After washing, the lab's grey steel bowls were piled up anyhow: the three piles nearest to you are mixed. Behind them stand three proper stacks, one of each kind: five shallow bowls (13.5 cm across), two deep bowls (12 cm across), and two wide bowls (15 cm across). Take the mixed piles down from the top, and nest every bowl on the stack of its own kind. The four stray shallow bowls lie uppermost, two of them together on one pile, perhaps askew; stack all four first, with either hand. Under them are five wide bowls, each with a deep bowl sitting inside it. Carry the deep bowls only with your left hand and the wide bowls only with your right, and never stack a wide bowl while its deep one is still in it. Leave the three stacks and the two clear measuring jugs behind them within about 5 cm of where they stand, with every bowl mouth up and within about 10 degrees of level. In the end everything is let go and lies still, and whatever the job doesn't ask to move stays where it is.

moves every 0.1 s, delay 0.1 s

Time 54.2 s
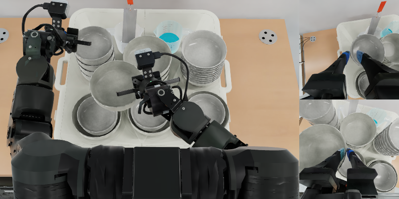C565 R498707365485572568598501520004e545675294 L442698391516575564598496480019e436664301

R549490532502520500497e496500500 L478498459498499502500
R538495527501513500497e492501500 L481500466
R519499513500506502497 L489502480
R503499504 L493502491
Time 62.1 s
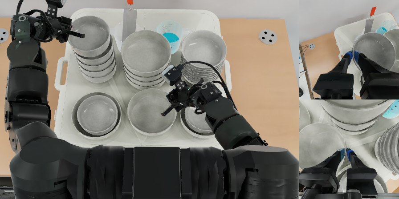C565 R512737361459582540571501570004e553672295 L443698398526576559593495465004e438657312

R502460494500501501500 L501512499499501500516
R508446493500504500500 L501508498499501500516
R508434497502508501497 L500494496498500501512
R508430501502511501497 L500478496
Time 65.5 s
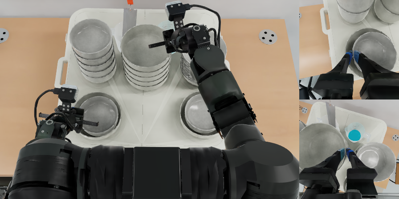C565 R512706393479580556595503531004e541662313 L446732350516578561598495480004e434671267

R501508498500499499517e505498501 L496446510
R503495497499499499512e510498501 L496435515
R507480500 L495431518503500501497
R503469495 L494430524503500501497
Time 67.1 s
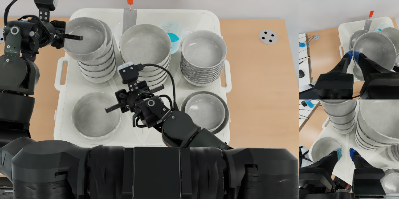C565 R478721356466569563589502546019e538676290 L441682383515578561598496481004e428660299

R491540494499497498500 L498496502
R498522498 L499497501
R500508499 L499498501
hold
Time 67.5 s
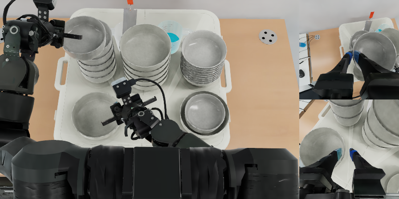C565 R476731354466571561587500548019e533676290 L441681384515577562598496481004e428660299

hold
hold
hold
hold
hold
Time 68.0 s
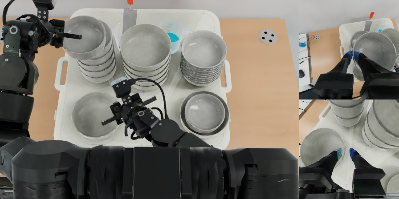C565 R476731354465571561587500549019e532676290 L441681384515577562598496481004e428659300

hold
R496510500500500502500 L502501509
R492519501 L503501518
R495521500 L506506525
R498516502 L509511527499500500497
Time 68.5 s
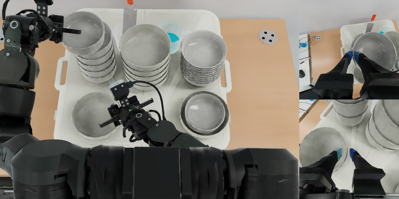C565 R474735354463570562587503549019e530675291 L440681388514577563598497483004e430659303

R500507503500500499481 L507520520
R503502503501499498481 L507523514
R506490505501500499492 L504524506
R510481507 L503520501
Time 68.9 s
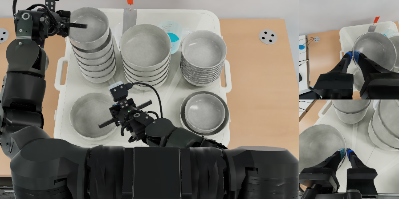C565 R473737354463571560587504549004e532674295 L442689396513577562599496484004e434658308

R515458511 L502511500499501500516
R520443512 L501507499498501501516
R522429515503500501497 L501495499498501501512
R522426515503500501497 L501483499
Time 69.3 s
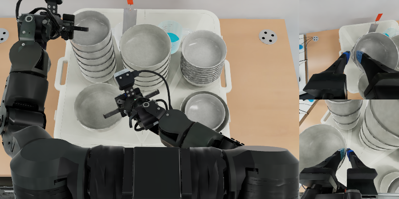C565 R480719356464572559587503549004e543673297 L441691396513578562599496483019e435658308

R526428520503500501497 L499476493
R529430524503501501497 L495475487
R539445532503501500497 L488481472
R546459539503501500497 L484489459
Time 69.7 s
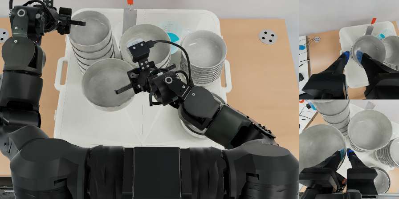C565 R490694364462571560586503550004e553668303 L441681392515577562598495482019e431657305

R556478546502502499497e520486507 L483497459
R558489550e515487507 L485499466
R551499542500503499497 L493502481
R542499534500503499497 L497503492
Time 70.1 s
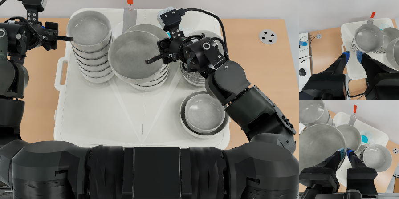C565 R508689379463571560586502551004e559663306 L435679380514577562598496482019e425659296

R522498519 L501503497
R510497509 L501503497
R502498502 L501504497
R501498502 L501504498
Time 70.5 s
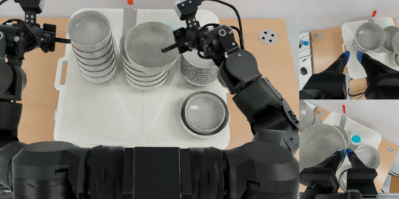C565 R516690385465572560587501549004e561660308 L435679379514577562598497482019e424658295

R501498502 L501502498
R501498501 L500501499
hold
hold
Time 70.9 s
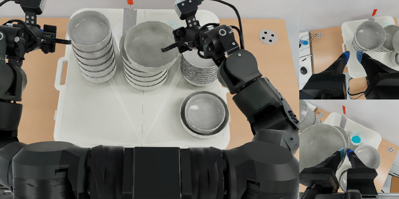C565 R516689385465571561587501549004e560660309 L435679379514578561598497482019e424658295

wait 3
R496500508
R491501516
R487507521501498500497
R482511521501496500497
R488521515500497499497
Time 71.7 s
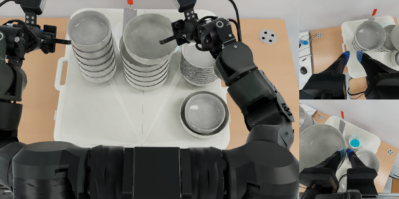C565 R513691393464570561587502550004e556658313 L435679379514578561598497482019e424658295

R491525510
R495525503 L509504498e497499496
R496521499 L518508495501501500500e498501494
R498513498499499499516 L534515490501504500500
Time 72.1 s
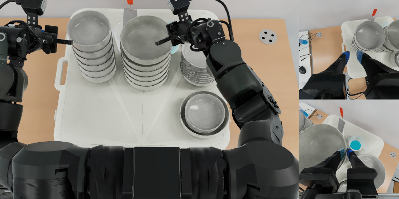C565 R511698396463569562586501550004e551658315 L438681378514577562598496482019e424659294

R499509497498499498516 L543519487501505500500
R500494498499499498512 L554522486501507499500
R500481499 L557523485501508499500
R503469493500500499500 L558523485501509498500
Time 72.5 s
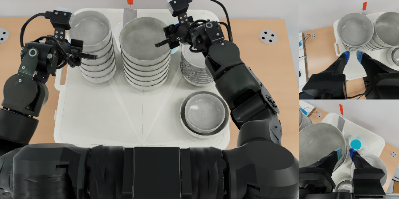C565 R510697395462570560585501552019e552658315 L455689373517577562597497476019e428664291

R510467487 L558524485501509498500
R521479474500505499500 L557524486501509498500
R530494463499509499500 L558524486501509498500
R541509454497511498500 L556524486502509498500
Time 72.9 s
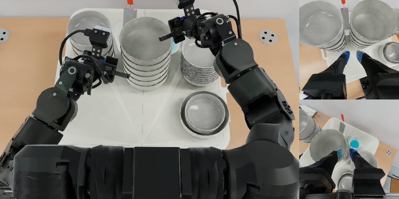C565 R518686388468570564590500545019e561659308 L477697368526575561594497465019e436670290

R545514452497511499500 L556526486501509499500
R548517451497512498500e532508449 L555528485500509499500
R548516450496513498500e529502447 L556526486501509499500
R546515449496513499500 L555526486501508499500
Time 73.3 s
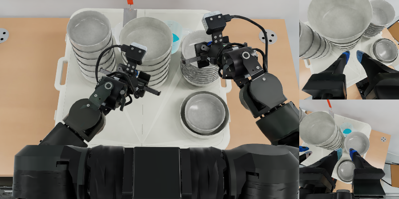C565 R536690370480572567596501528019e575660290 L498707363534573560589497454019e446674290

R547515449497513498500 L555526486500508499500
R547516450497511498500 L554526486500507499500
R546517449496510498500 L553525488501507499500
R538515457496507498500 L544522491501506500500
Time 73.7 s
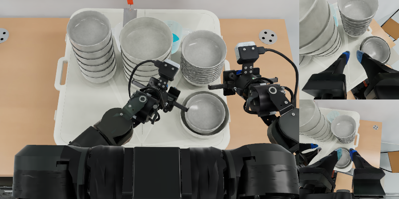C565 R555693353492572569599501511019e584653272 L519718358541571557584496445019e458676291

R528514464496504498500 L534520495501505500500
R515510479496501499500 L519519500501503500500
R504507489496500499500 L509521502
R500503496 L502513503e503497509
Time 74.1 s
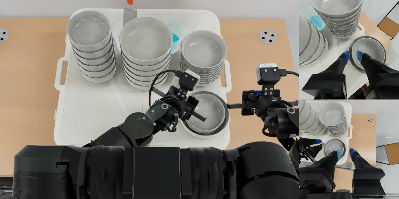C565 R562696344495574567600500507019e588644263 L528726357543571556581496442019e466676292

R500503497 L500504502e499497507
R500503497 L500497504
R500503497 L499498503
R500502498 L499499502
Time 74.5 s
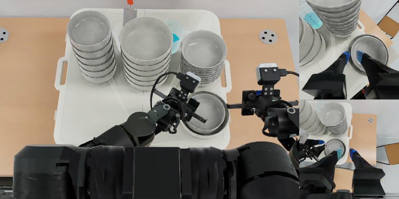C565 R562696344495574567600500507019e588644263 L529727357544571555581495442019e467676293

R500502498 L499499503
L499499502
hold
hold
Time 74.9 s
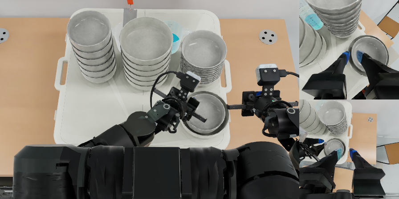C565 R562697344495574567600500507019e588644263 L529727357544571556581496442019e467676294

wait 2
L501509500
L501517501
L501519500
L503514500
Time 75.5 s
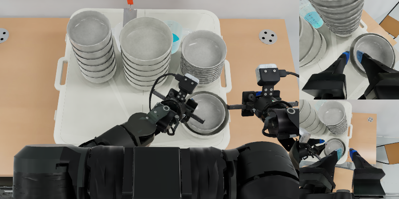C565 R562697344495574567600500507019e588644263 L528731358543571557581497442019e468675294

L502506501499500499481
L500502501499500499481e497497507
L500489502499500499493e490498507
L500477504
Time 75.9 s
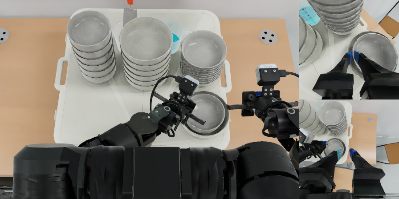C565 R562697344495574567600500507019e588644263 L529733357544571555581495442004e468675295

L496454505
L492438505
R498510502 L483429507503501498497
R496521503500498500500 L475429508503500498497
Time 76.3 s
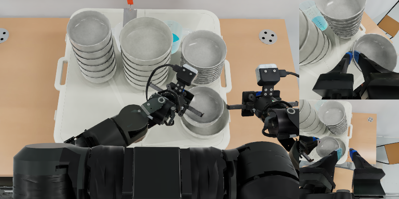C565 R562697344496574567600499508019e587646263 L524714358543573554581496441004e457673298

R494539506499497501500 L464433512503499498497
R492551508498496502500 L459436515503498498497
R491558509497496502500 L450443518503497499497
R492558511498496502500 L447448519503497499497
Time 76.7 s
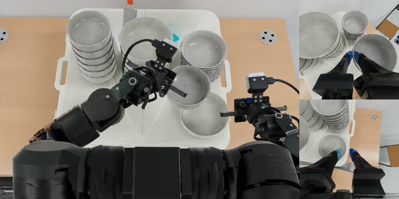C565 R560716346492576565599499514019e582655266 L507691362542572555582495443004e444669301

R495547510499497502500 L440457522502496500497
R498537507 L438462524502495500497
R499519506 L434470527503494500497
R498507502 L433476528502494500497
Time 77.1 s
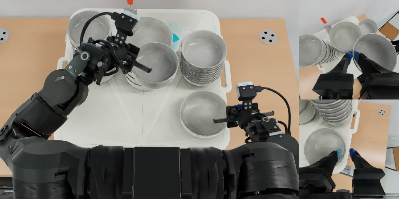C565 R559730349489576564599500516019e577663270 L487679369540572557584495447004e433662301

R499500502 L430483529501493500497
R498499502 L429485530502493500497
R498499502 L429489530501494500497
R498500502 L430491529501495500497
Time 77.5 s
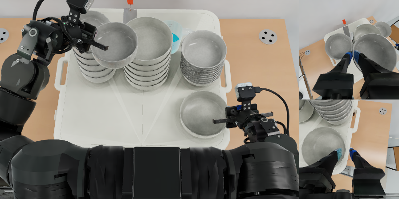C565 R559730349489576564599501516019e576664271 L458674381535572560588496452004e424655300

R498500500 L443492524501495499497
R499501500 L455494519501496499497
L478496511
L492496505
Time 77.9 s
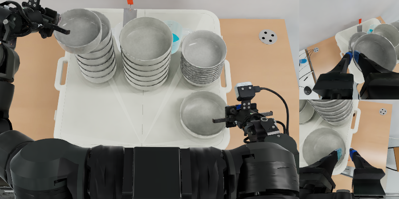C565 R558730349489576564599501516019e576664271 L440673388532572561590497457004e422650302

L502497502
L502497502
L502497501
L502498501
L502498501
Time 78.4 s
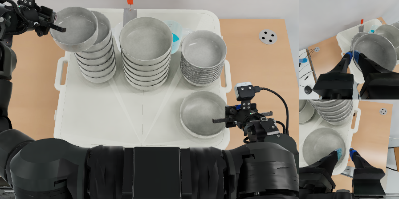C565 R558731349489576564599501516019e576664271 L439672389532572562590497457004e422650302

L501498501
hold
hold
hold
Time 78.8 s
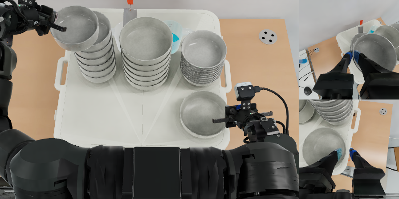C565 R558731349489576564599501516019e575664272 L439672389532571562590497457004e422650303

hold
R498509500 L504501508
R496518501 L508502516
R496519500 L513506522
R498513501 L515511524500500500497
R501506502501501500481 L511519519
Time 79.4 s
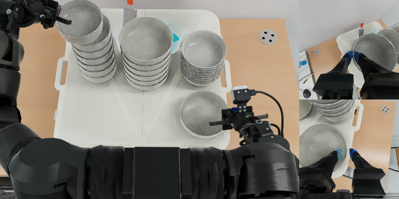C565 R557736349488576564599501517019e573667273 L442673395532571563590497457004e426650308

R500502501501500500481 L508525512
R496490503500500500493 L503525504
R493480506 L501521501
R484457511 L501513499500500501516
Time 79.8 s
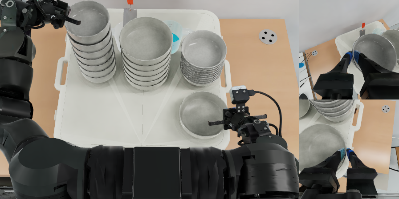C565 R554735350488577563598502517004e573666274 L445681400533570563590497457004e430650312

R481440514 L500508498499499501516
R476427516503500501497 L499497498499500501512
R474424515503499501497 L498485499
R474423516 L496477492
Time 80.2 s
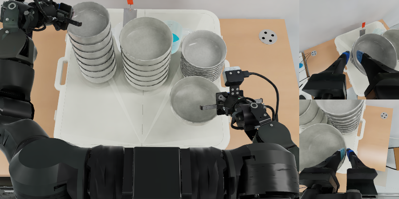C565 R546712354489578561599502516004e576664276 L446680400533571563590496457019e430651311

R473423518503500500497e497499528 L493474486
R467431524503500500497e485505542 L486481472500500502540
R459439530504500502497 L481491459499500502540
R448459538503499502497 L479498460498499503540
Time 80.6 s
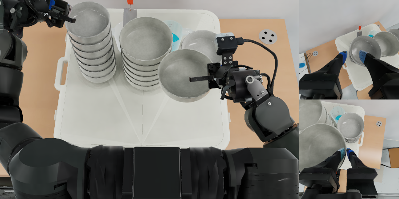C565 R537689360491578562599500515004e573663287 L443671393534569564590496456042e425650306

R444476544 L483501466498499503540
R452491539 L491503480499500502529
R461495531 L495505491498500502513
R481498517 L498504497
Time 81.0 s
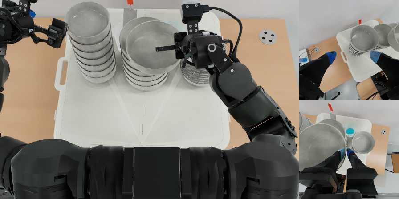C565 R516682376489577563599501516004e559663307 L438670383532570563590497457092e418649296

R493497507e490501504 L499503498
R500499502e496503499 L499503498
L499504498
L500503499
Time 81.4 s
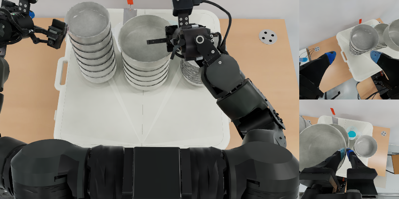C565 R514681378489577563599500516004e554663309 L438670383532570563590497457092e418649296

hold
hold
hold
hold
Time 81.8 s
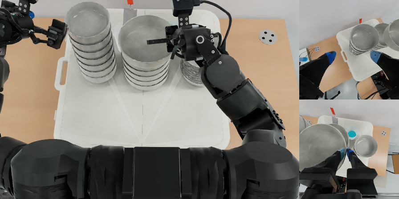C565 R514681378489577563599501516004e554663309 L437670383532571563590497457092e418649296

hold
R499500508
R497501517
R496505524502499500497
R496508527503499501497
R498518519
